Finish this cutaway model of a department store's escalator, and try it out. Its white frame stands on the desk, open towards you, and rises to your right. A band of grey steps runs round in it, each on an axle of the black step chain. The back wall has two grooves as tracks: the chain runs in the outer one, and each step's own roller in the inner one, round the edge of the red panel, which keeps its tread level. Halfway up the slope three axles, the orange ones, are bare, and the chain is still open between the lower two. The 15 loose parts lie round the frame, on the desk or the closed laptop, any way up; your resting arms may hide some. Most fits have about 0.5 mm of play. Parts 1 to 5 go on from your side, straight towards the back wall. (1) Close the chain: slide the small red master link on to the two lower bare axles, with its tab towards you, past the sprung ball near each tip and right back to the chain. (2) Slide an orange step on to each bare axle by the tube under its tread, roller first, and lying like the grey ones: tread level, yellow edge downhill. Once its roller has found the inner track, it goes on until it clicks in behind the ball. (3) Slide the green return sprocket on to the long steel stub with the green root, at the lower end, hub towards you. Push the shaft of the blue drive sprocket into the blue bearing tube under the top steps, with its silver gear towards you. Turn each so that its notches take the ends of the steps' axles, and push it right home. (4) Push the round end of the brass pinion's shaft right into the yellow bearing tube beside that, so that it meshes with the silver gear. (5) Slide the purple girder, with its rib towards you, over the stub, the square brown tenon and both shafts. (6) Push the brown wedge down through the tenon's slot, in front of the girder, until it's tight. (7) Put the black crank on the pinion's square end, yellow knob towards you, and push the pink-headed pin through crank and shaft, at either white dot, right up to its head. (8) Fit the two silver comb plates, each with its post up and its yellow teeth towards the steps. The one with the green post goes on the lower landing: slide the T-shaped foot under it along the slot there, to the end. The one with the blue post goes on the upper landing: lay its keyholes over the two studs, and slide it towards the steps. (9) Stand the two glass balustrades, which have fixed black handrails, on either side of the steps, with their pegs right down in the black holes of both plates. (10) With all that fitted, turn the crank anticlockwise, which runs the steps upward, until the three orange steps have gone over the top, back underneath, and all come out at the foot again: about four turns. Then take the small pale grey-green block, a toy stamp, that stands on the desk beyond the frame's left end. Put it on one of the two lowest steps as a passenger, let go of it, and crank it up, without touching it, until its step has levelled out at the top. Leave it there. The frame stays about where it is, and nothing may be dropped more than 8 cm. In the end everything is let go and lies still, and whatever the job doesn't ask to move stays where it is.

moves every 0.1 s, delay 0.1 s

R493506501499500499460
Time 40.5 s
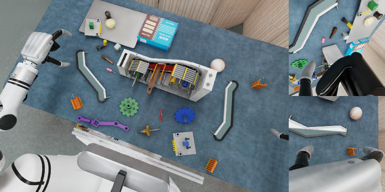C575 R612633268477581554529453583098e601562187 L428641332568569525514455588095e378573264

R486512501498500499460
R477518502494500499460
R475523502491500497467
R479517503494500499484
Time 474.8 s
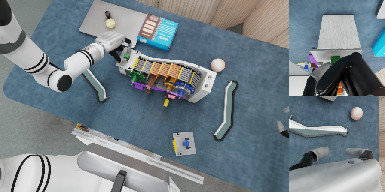C575 R612634268476581554529453583032e602562188 L483654333560577476539499592024e431556300

hold
R492504498500494497500 L495492501
R484509495499488495500 L490483502
R479512494498485495500 L480478504502499499500
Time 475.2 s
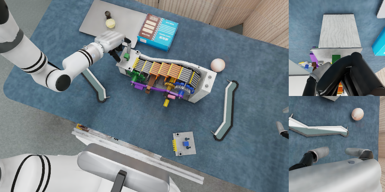C575 R609635267475582552521452585032e602563188 L481651333560577476539499592024e429553300

R479512495498485494500 L474477503503498499500
R484509497499489496500 L476483503503497500500
R485508497499490497500 L474490502506496499500
R484508496499489496500 L467495500508496497500e468516497
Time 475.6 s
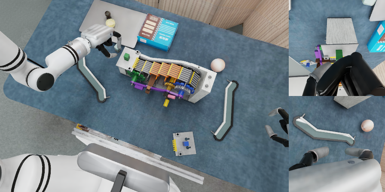C575 R603639265473585546503453588032e602566190 L471644334561577483536492593024e422550298

R483509496499488496500 L462499499508495497500e463522495
R489506497499492498500 L477499499505496498500
R489505497499492497500 L478498499505496498500
R486507497499490496500 L471498499508496497500
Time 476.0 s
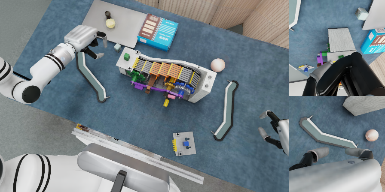C575 R598641263471587541488455588032e602568191 L460643333565576494530482594024e411556296

R483509496499488496500 L462500499509495498500
R489506497500492498500 L477500499505497499500
R489506497500493498500 L477499499505497498500
R486508497499490496500 L471497499508496497500
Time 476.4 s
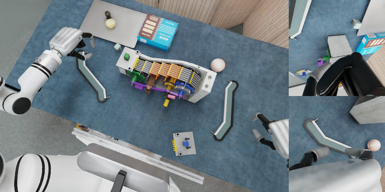C575 R593644262470588537475456586032e602569193 L448642333567574505525471593024e403563292

R483509496498488495500 L462500499509494498500
R489505498499492497500 L478500499505497498500e480513487
R489506497499492498500 L477500498505497498500e481512486
R485508496499489496500 L470497500508496497500
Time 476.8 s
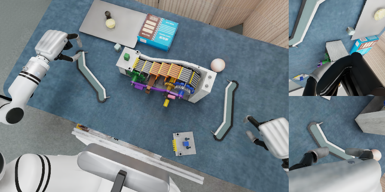C575 R588647260471590531462459583032e602571196 L437642332568572517518462591025e396570287

R482509495499488496500 L465498499508495497500
R480511494499486495500 L482500498504497499500
R477513494498483494500 L495501498
R475513494498482494500
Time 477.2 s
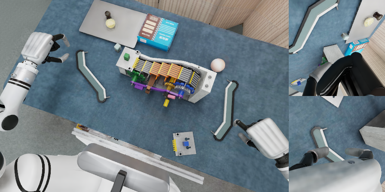C575 R581651258472593524443464574032e602572200 L428641332568569525513455588025e392574283

R476513493498482493500
R475513492498482493500 Le495499496
R475513493498482493500 Le495499495
R477512494498483495500
